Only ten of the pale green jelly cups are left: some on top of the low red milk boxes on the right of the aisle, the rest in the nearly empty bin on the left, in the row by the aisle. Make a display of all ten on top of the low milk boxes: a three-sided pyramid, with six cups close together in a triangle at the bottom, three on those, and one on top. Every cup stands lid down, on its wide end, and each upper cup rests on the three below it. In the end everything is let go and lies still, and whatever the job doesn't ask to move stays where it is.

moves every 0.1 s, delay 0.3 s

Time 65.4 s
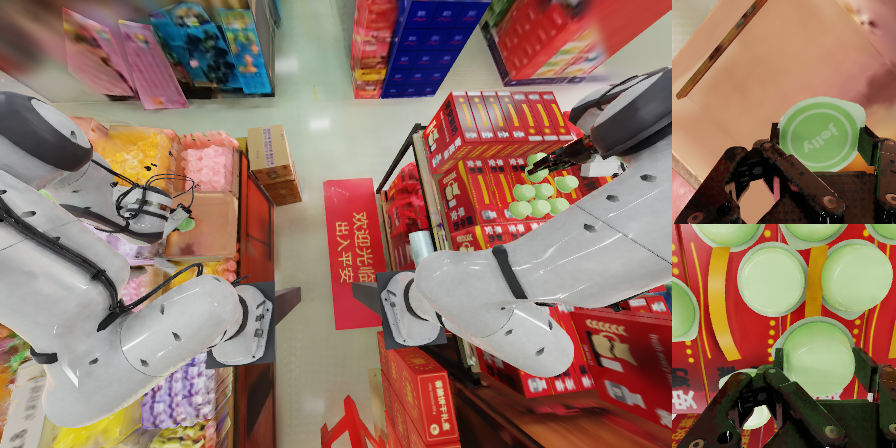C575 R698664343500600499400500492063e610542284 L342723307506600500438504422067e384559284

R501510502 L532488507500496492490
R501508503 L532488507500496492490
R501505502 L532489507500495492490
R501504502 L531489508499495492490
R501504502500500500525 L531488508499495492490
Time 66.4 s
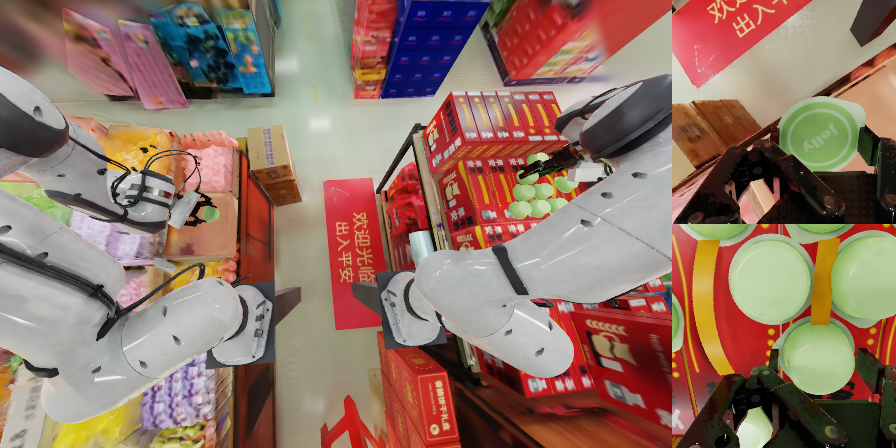C575 R698671343500600500400500492075e612545286 L376710314535594502456519412067e393545282

R484471500500500502492 L532489507498495492490
R475473499499501505494 L531489507498496492490
R470484499499502507500 L531489507498496492490
R469489501499502508500 L532488508499496492490
R468492501500502509500 L531488508498496492490
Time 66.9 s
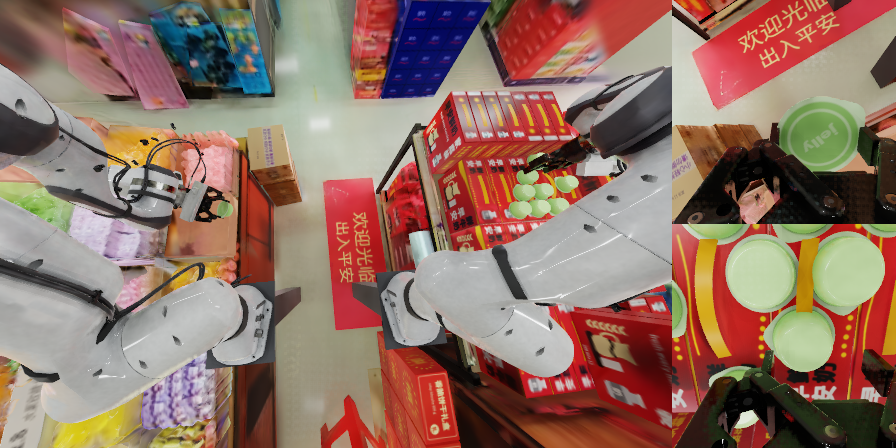C575 R694662344498600500400498493079e609540284 L392704317549587504467523409067e396541280

R467493502500502509500 L531489508498496491490
R466495502499502509500 L531489508498496491490
R466497502499501508500 L531489508498496492490
R467498502499501508500 L531488507497496492490
R467497501500502509500 L531488508497496492490
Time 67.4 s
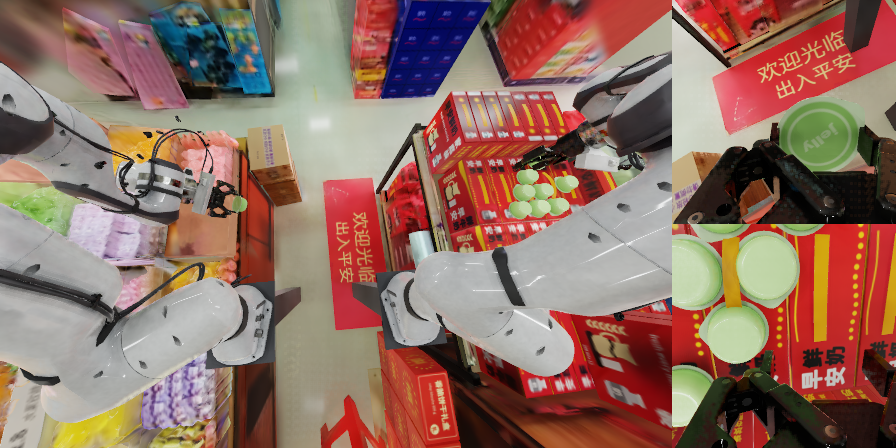C575 R676656345481598498402481497080e605534281 L411697322563577505478524405067e398538280

R467496501499502509500 L530489508497496492490
R467496502499502509500 L531489508497496492490
R466497502499502508500 L532488507497497491490
R466497502499502508500 L531488508497497491490
R467497501499502508500 L531489508497497492490
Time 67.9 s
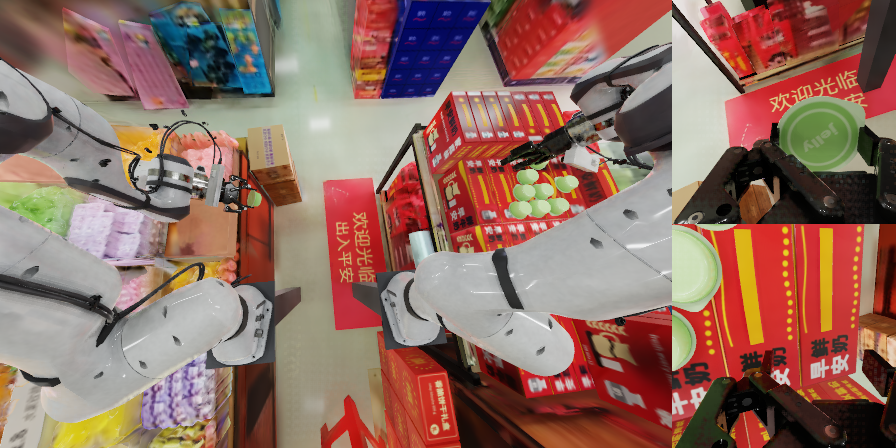C575 R658655346466594496406466500080e602532280 L428691325574567506488521403067e400538280

R467496502499502509500 L531490509497497492490
R467497502499502509500 L532490508497497491490
R467497502499502509500 L531490508497497491490
R466496502499502508500 L530490509496497492490
R467496501499501508500 L531489509496498492490
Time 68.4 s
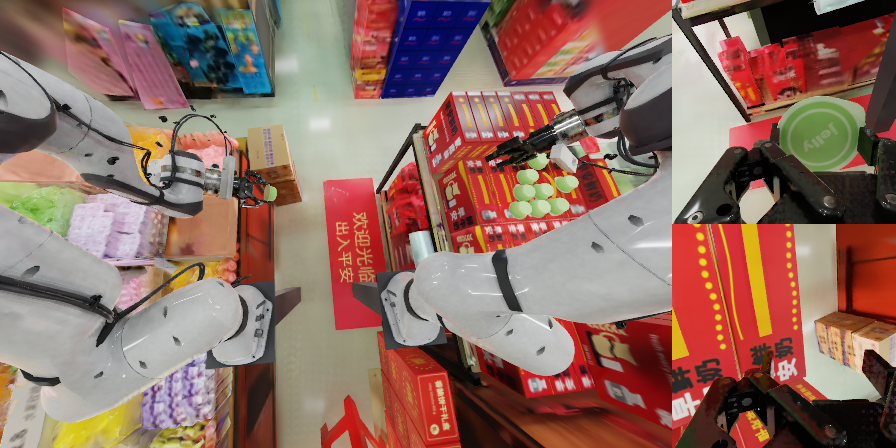C575 R641654346451587495413451504080e600530279 L445685329583555507496517402067e401538281

R466496501499501508500 L531489509497498491490
R467497502499502509500 L531490509496497491490
R467497502498502509500 L531491509496497491490
R467496502498502509500 L532489510496498492490
R467496503499501508500 L531489510496499492490
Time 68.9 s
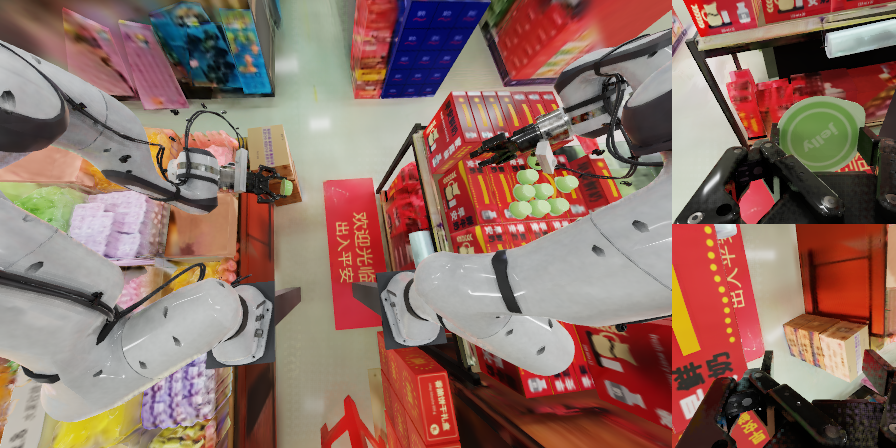C575 R624652347438579495421439508080e599529279 L462679332591541508503511401067e402540283

R467497502499502508500 L531489509496499491490
R467497501498502508500 L531490509496498491490
R467496502498501509500 L531491509496498491490
R467496503498501509500 L531489509496499492490
R467498503498502508500 L531488510496499491490
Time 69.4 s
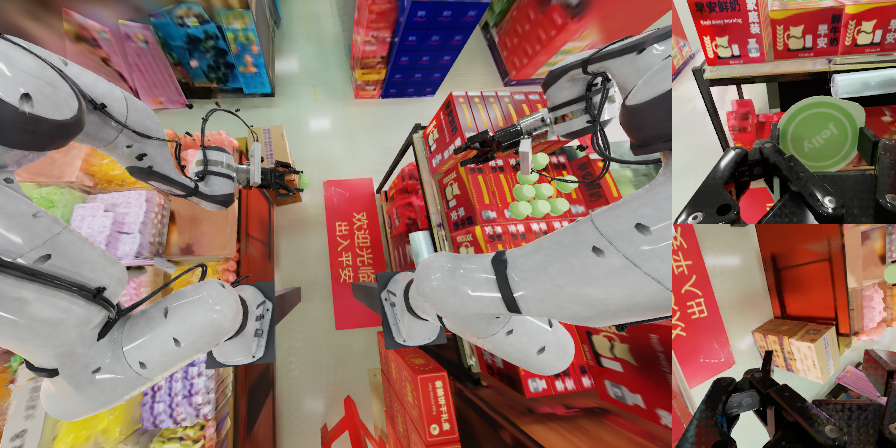C575 R606650348427568494432428512080e598529280 L478673336596527508507503400067e404544287

R468499502499502508500 L531489510496499491490
R467497502499501508500 L531490509496499491490
R468496502498501509500 L531490510496499492490
R467497503498501509500 L531489510496499491490
R467499503498501509500 L532489509496500491490
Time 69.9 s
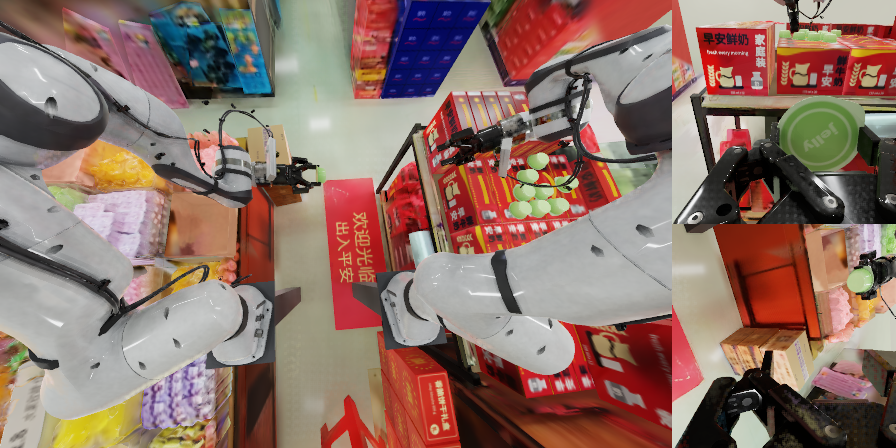C575 R591649349418557493443419516080e597529281 L493667340599513508509495400067e405549290

R467498503498501508500 L531490509496500491490
R468497502498502508500 L531489510495500491490
R468498502498502508500 L531488510495500491490
R468499501498501509500 L531489510496500491490
R467500502498501509500 L531489510496500491490
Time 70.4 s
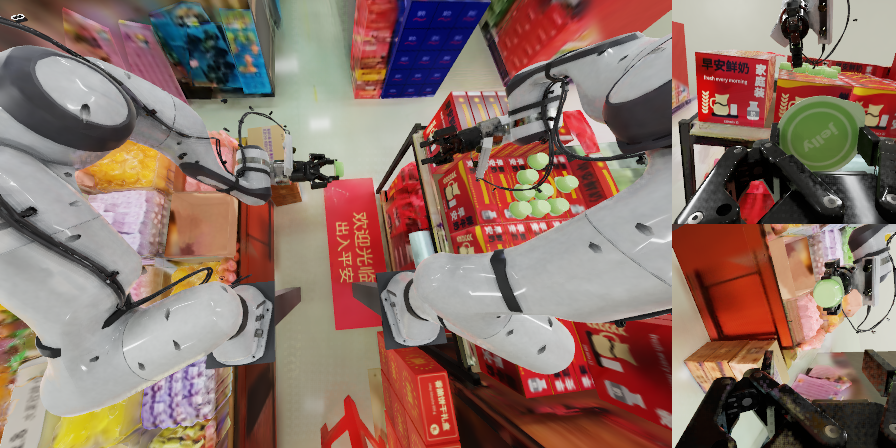C575 R572646350409541492458412520080e596531283 L512660344600497508508485401067e408557296

R470501502498501507500 L529490510496501492490
R475501501498501505500 L524492508497501494490e511513507
R480501502499501504500 L519493507498500495490
R489501502 L510496504498500497490
R492502500 L507497504498500497490
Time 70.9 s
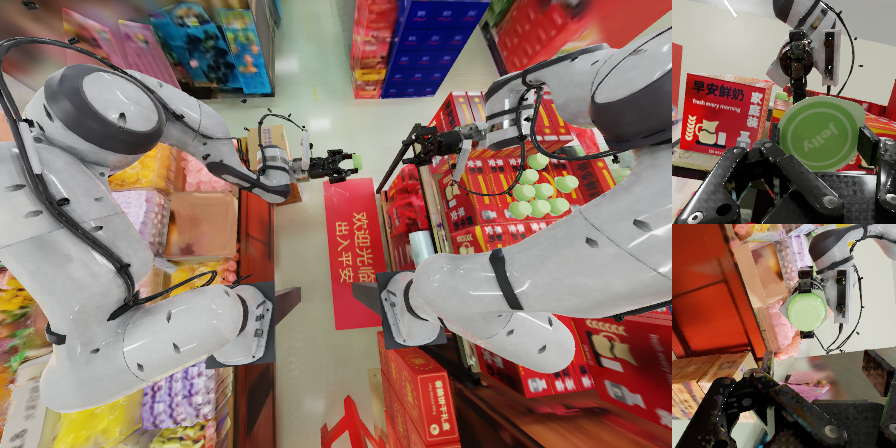C575 R558646350405529492470408524080e595533286 L526655347598484508504478402067e411564299

R492502500 L507497505499500497490
R489502500 L510496505499500496490
R490502500 L509498504
R492501500 L506497504499501498490
R494501500 L505496503499501498490
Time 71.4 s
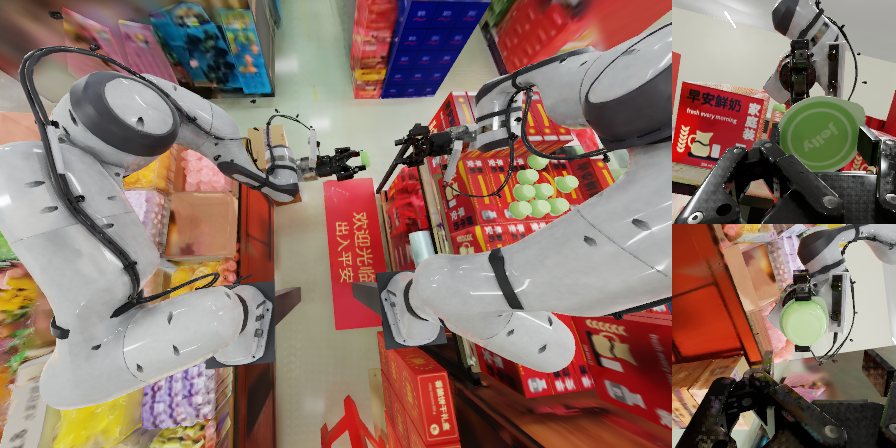C575 R551647350404526492473407525080e594533287 L532653349597478508503476403067e414568301

R493501500 L506497504499501498490
R493501500 L507498502499500498490
R495501500 L504499503
R498501500 L501499502
L499500502
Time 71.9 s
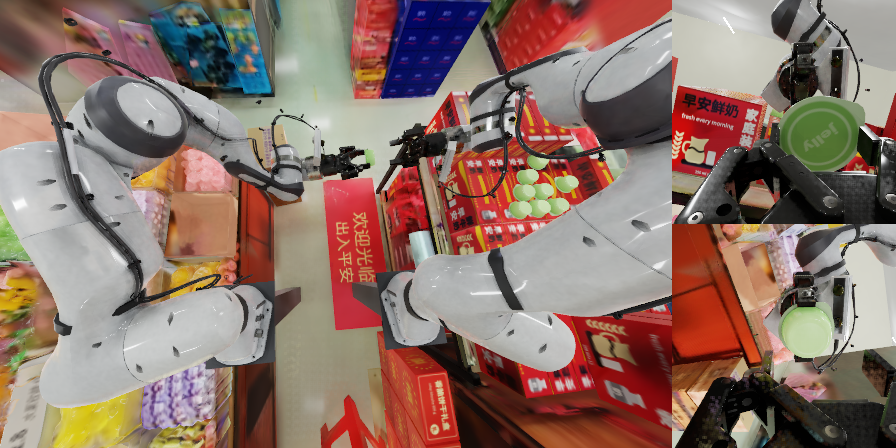C575 R548647350404526492473407525080e593533288 L536652350597475508501474403067e416570302

hold
hold
hold
hold
hold
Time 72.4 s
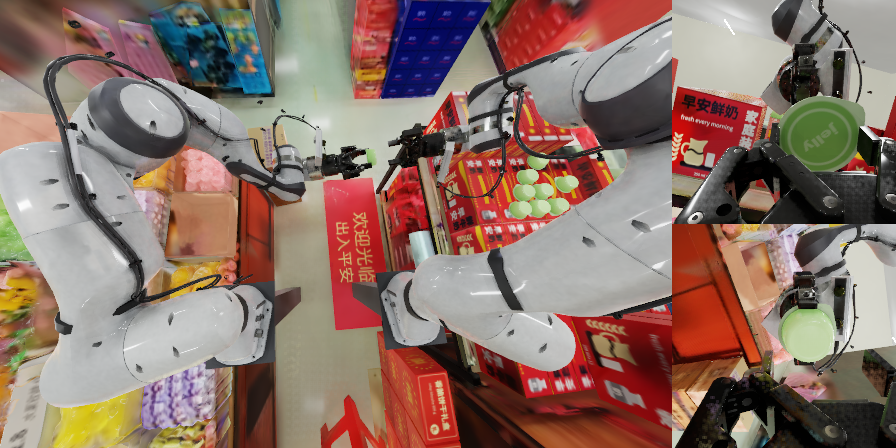C575 R547648350404526493473407525080e593533288 L536651350596475508501474403067e416570302

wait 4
R489503499
R480507499500500501500
R482507499
R487506500
R490504500
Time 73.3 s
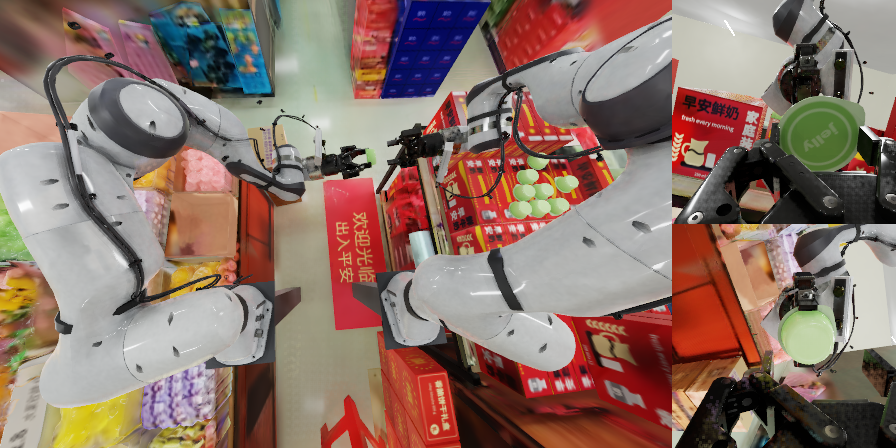C575 R545648350404526493473407525080e592533288 L536651350596475508501474404067e416571302

R487504499
R487505499
R491503500
R493503500
R495503500
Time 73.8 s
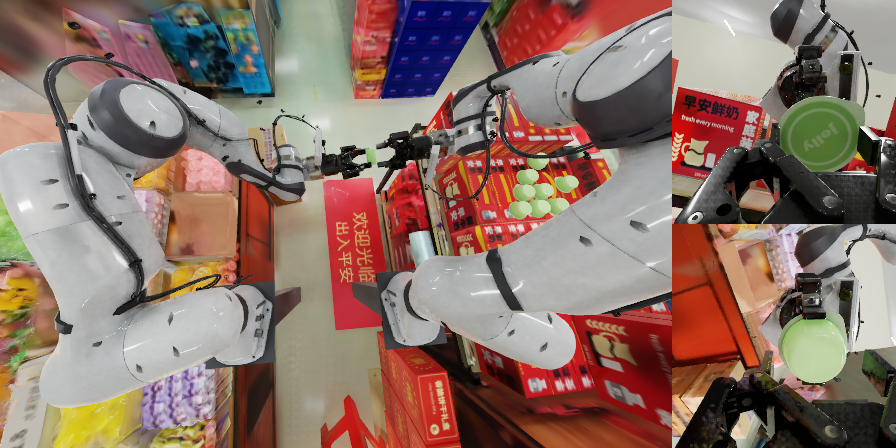C575 R537651349404526493473407525080e590533289 L536651350596475508501474404067e416571302

R494503500
R493503500
R493503500
R496502500500500501460
R499501501500500501460
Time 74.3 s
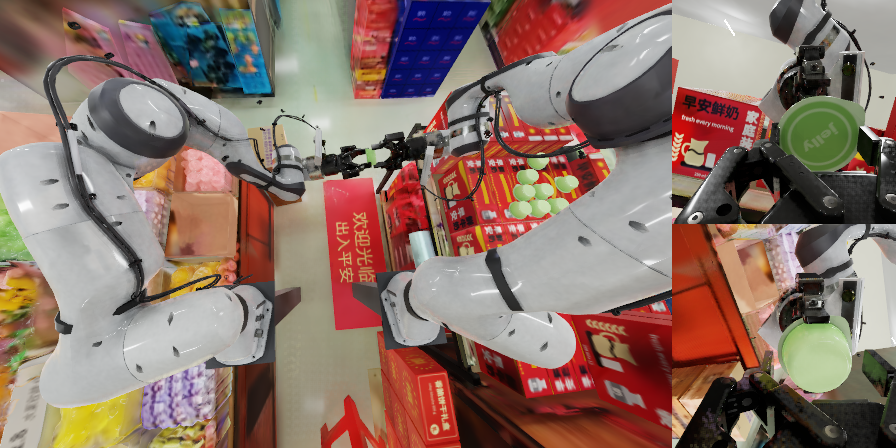C575 R533652349404526493473407525080e589533290 L536651350596475508501474404067e416571302

R501501501500500500460
R501500501500500500460
R500500501500500500460
R500500501500500500460
R500500501500500500460
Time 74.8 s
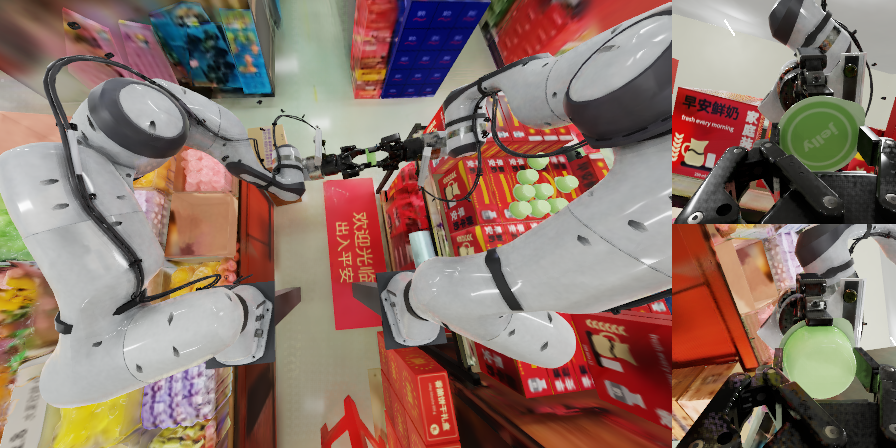C575 R532652349403525493474407525064e589534290 L536651350596475508501474404067e416571302

hold
L500500500500500500521
L500500500500500500521
L500500500500500500521
L500500500500500500514
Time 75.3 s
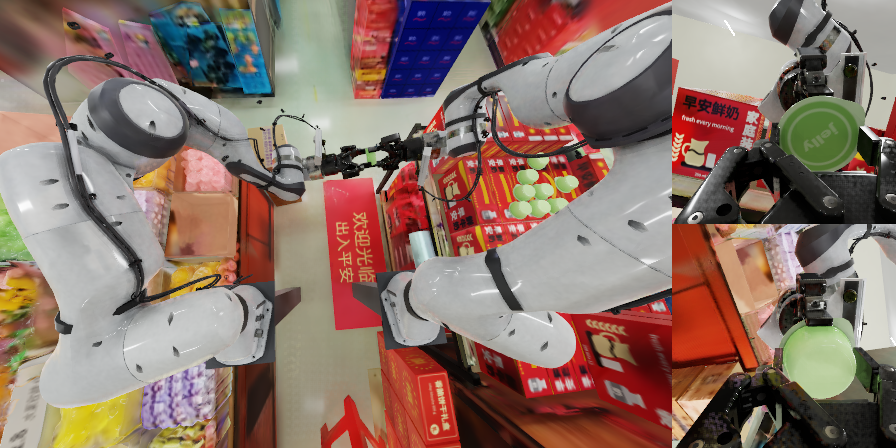C575 R532652349404525493474407525064e589534290 L536651350596475508501474403067e416571302

R512498499 L489502499500500500505
R525495499 L478504498
R536493498500499498490 L468500497
R536493496500499496490 L467495496
R533495494500499493490 L471489496
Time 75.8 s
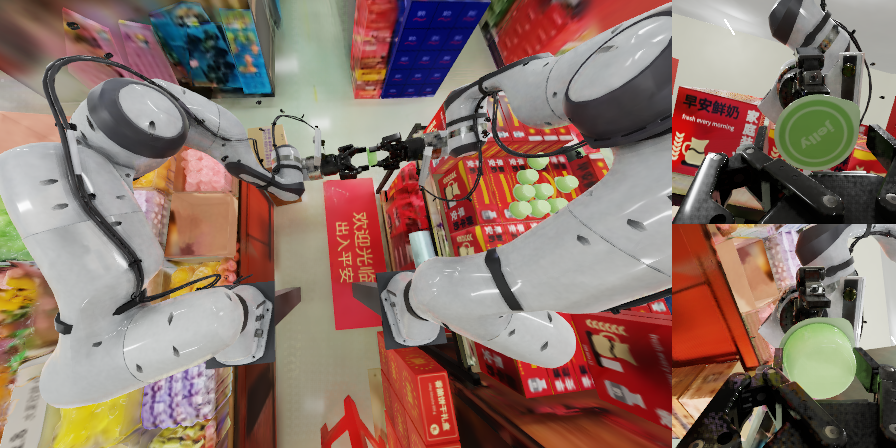C575 R535652350404526493474407525064e589533290 L534652350596475508501474404087e415570302

R532496493500500491490 L472485496
R535498491500500491490 L473480497
R534499490500500491490 L474478497
R534500490500500492490 L476478497
R534500490500500491490 L476478497
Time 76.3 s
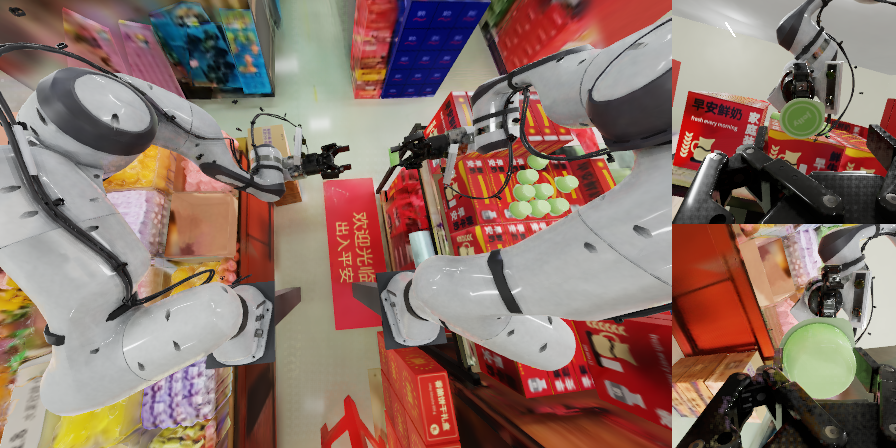C575 R554650348407536493464410525064e591530285 L518648349596475508501474404087e407564298

R533499490500500491490 L475478497
R533499490500500491490 L475478497
R533500489500500491490 L476478497
R534501489500500491490 L476478497
R534500490500500491490 L486487498
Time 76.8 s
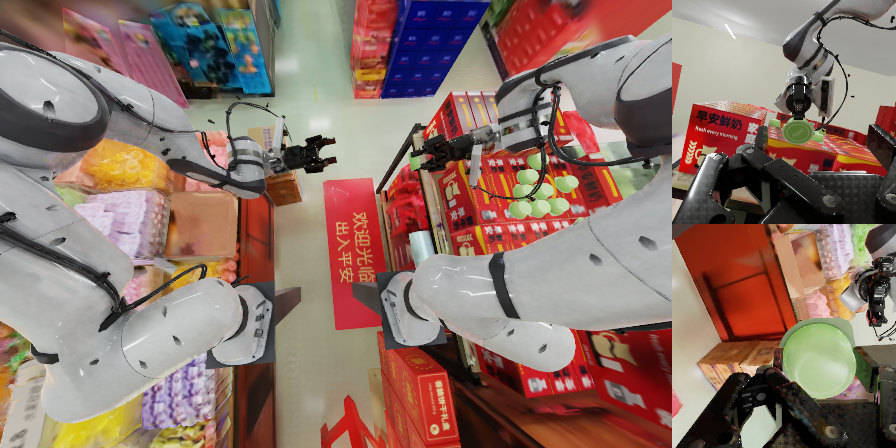C575 R571650344413550494450417525064e591525279 L505637348596475508501474403087e401553291

R534500490500499491490 L495495498
R534500490500499491490 L503501499
R534499490500500491490
R534499490500501491490 L500500502
R534499490500500491490 L500500502
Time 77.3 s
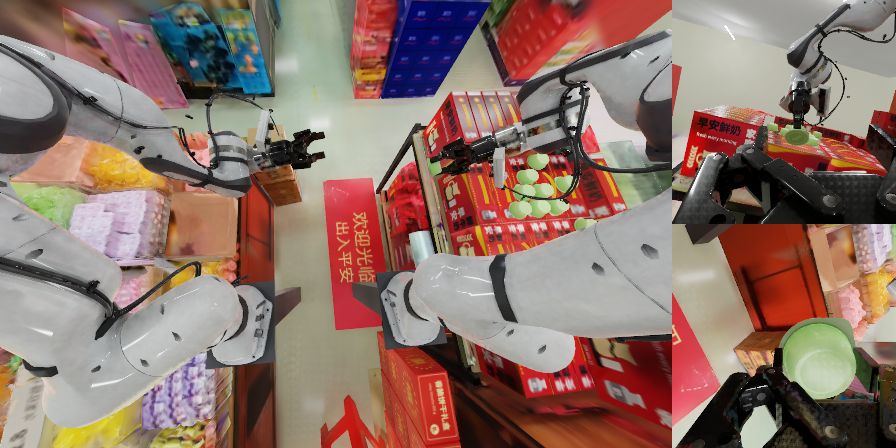C575 R589650339423563494438426524064e591522275 L498630347596475508501474404087e399546286

R534500490500500492490
R534501491500500492490
R535500491500500491490
R534499490500500491490
R533499491500500491490
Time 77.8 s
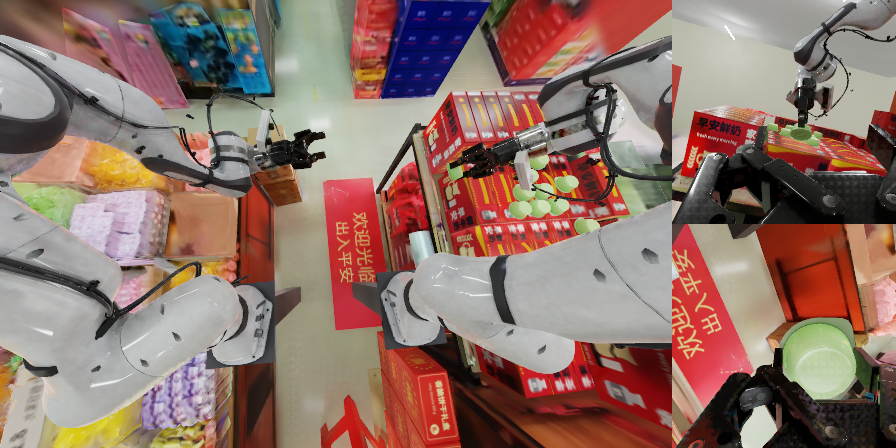C575 R607650335433574495427436525064e592521271 L498630347596475508501474404087e399546286

R534500490500500491490
R534500491500500491490
R534499490500500491490
R535500490500500491490
R535500490500500491490
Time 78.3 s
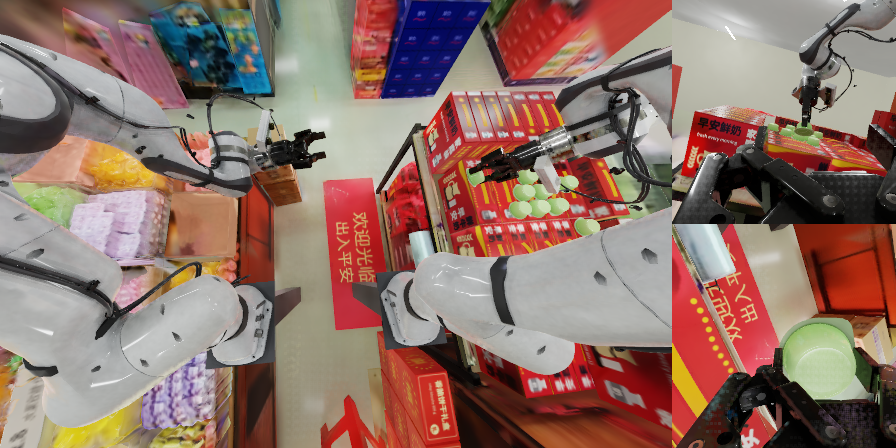C575 R627651330447585496417450525064e593520269 L498630347596475508501474404087e399546286

R534500491501500491490
R534500491501500491490
R534500491500500492490
R534499491500500492490
R535500492500500491490
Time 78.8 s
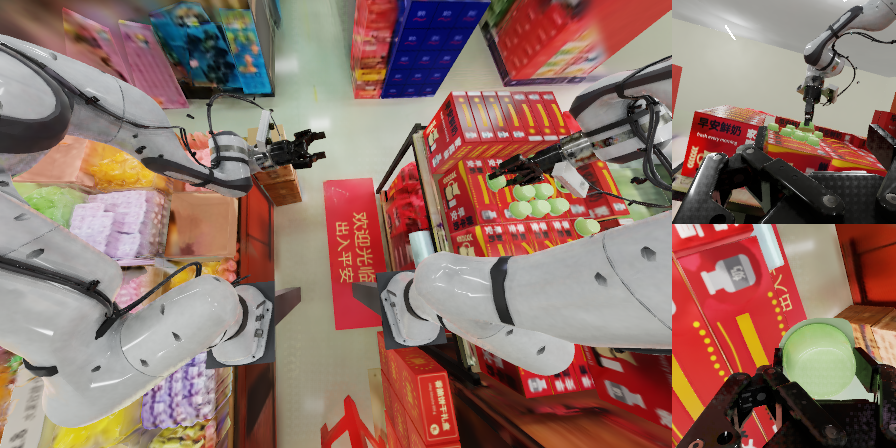C575 R644651326460592497411462525064e594519267 L498630347596475508501474404087e399546286

R535501490501500491490
R534501491500500491490
R535501491500500491490
R535501492500500491490
R535501491501500492490
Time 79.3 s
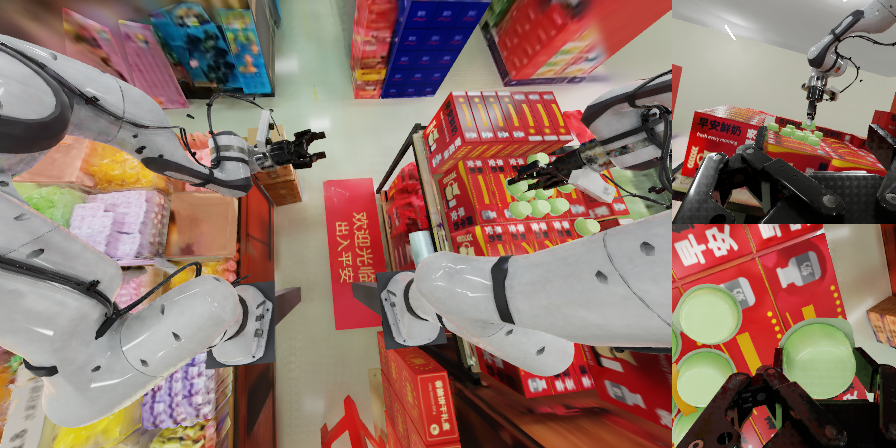C575 R663651321477597499406478526064e596520267 L498630347596475508501474404087e399546286

R532500491500500492490
R528500493500500493490
R520500496500500494490
R512500497
R510500496500500498490
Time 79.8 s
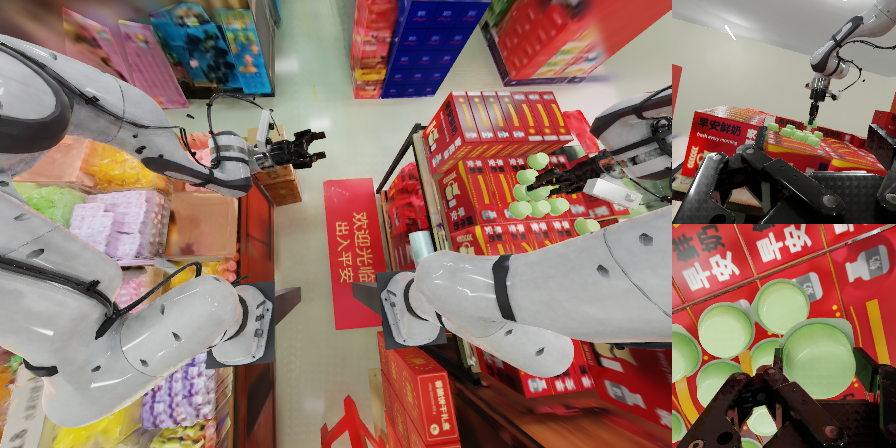C575 R680651318491600499404492527064e598521267 L498630347596475508501474404087e399546286

R511500497500500498490
R513500497500499497490
R510501497
R508500498500500498490
R508500497500500498490
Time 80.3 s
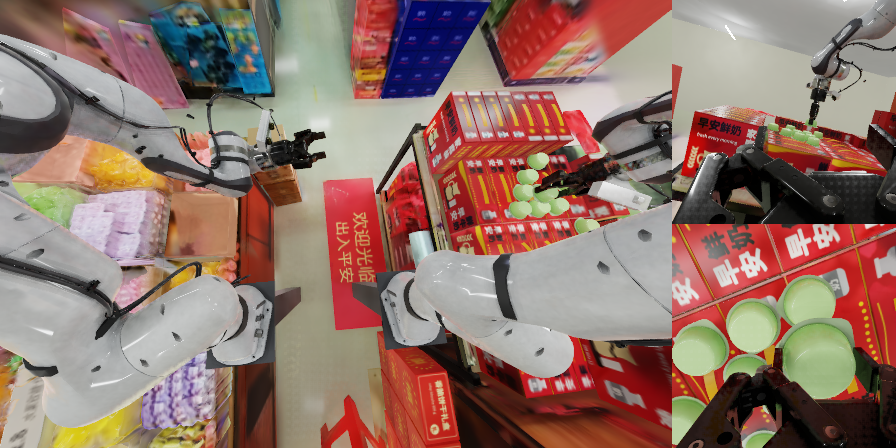C575 R686651316496600500404496527064e600522268 L498630347596475508501474404087e399546286

R508500498500500497490
R508501498
R505501498
R502500498
hold
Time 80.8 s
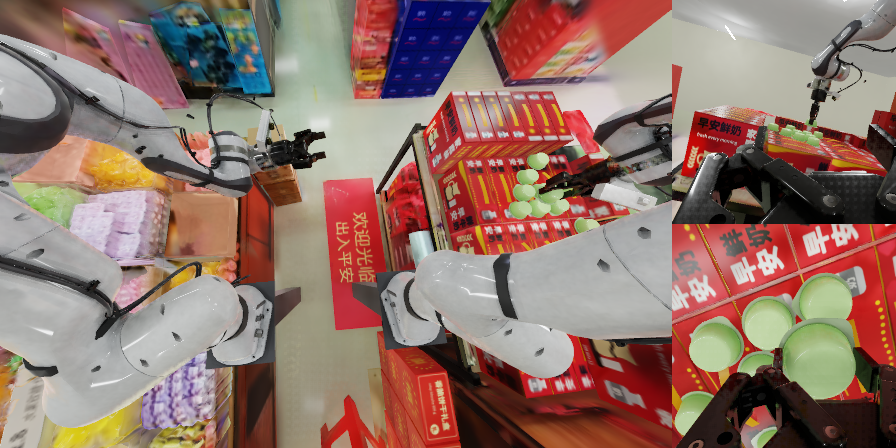C575 R690651316499600500404499527064e600523268 L498630347596475508501474404087e399546286

hold
R500509499
R500519499
R501524500
R501519501
R500511501
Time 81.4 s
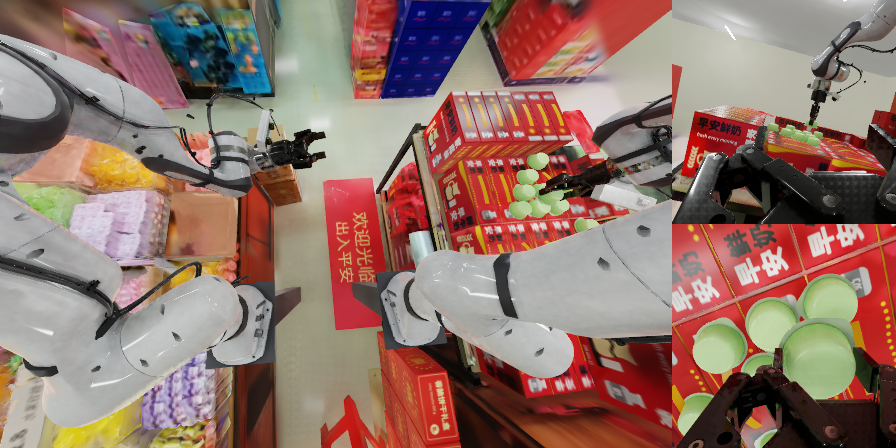C575 R690653315499600499404499527064e601524269 L498630347596475508501474404087e399546286

R500509500
R500509500
R501508501
R500505501
R500504501
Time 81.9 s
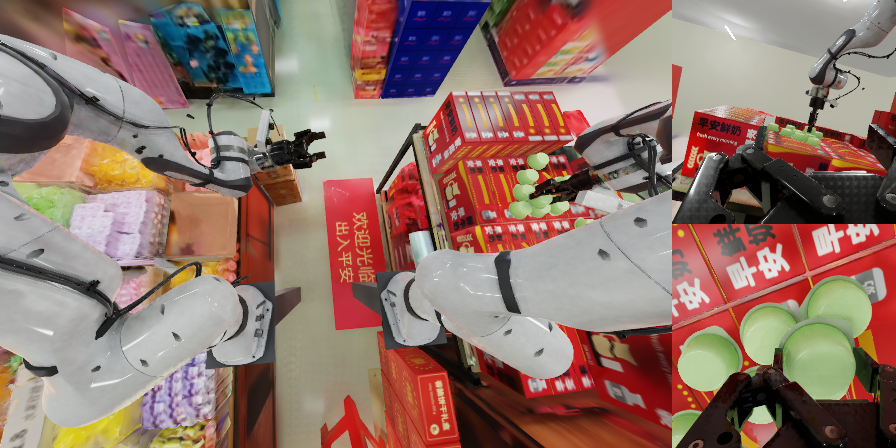C575 R690661315499600499404500527064e604527272 L498630347596475508501474404087e399546286

R501503500501500499525
R501502501501500499525
R500501500500500500525
R499500500500500501517
R502489504500500500507
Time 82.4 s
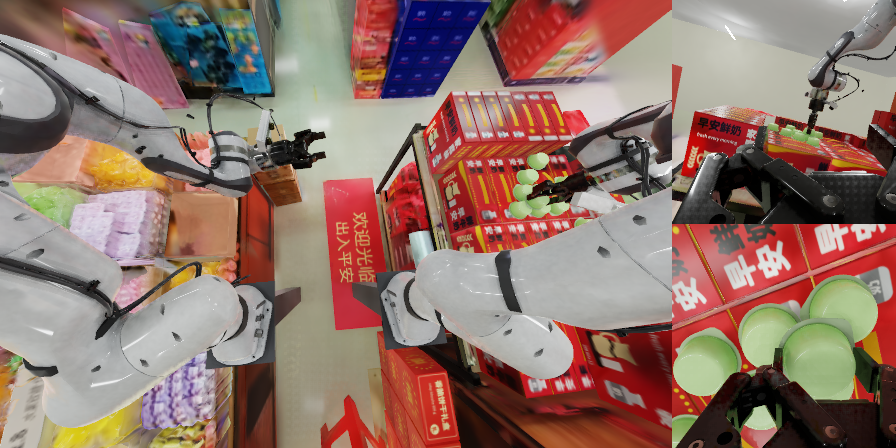C575 R690663315500600500404500527067e605528272 L498630347596475508501474404087e399546286

R504478509
R508477519500498500500
R512485526499496501500
R516499530499494501500
R517504531499493500500
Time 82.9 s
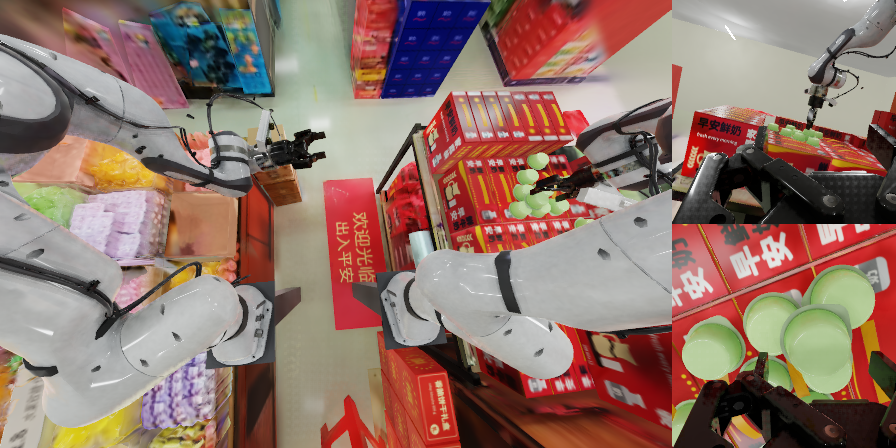C575 R692657318501600500404500526088e604528272 L498630347596475508501474404087e399546286

R516503530500493500500
R516502530500493501500
R517503531500493501500
R517504531500493500500
R516504531500493500500
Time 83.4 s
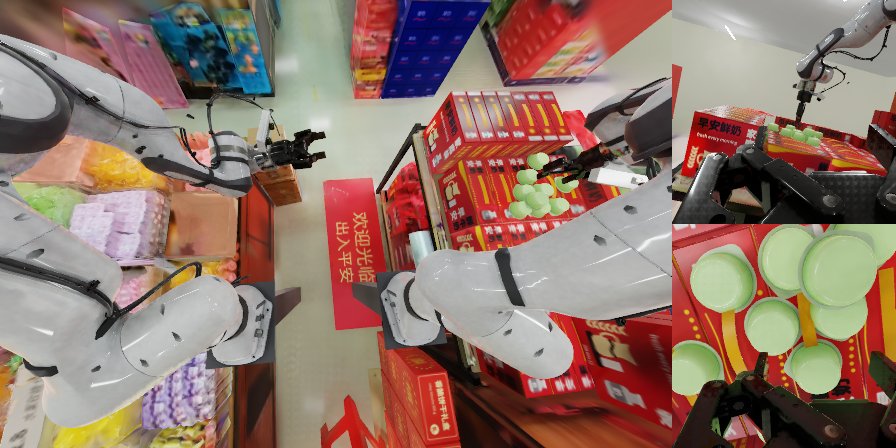C575 R700656335500600500401500514088e609536279 L498630347596475508501474404087e399546286

R516503531499493500500
R516503528499494501500
R514503524499495501500
R511502519500496500500
R507500510
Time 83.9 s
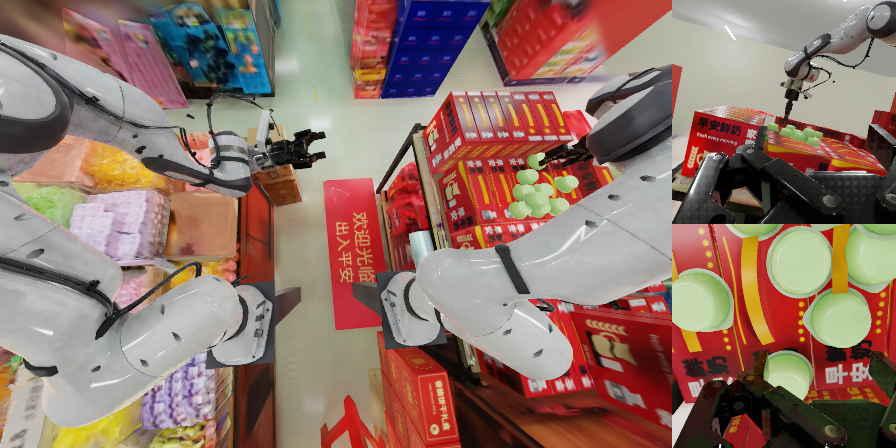C575 R708658351500600500400500501088e615548285 L498630347596475508501474404087e399546286

R504501508500498500500
R505501508500497501500
R506501510
R505501508500498500500
R504500506
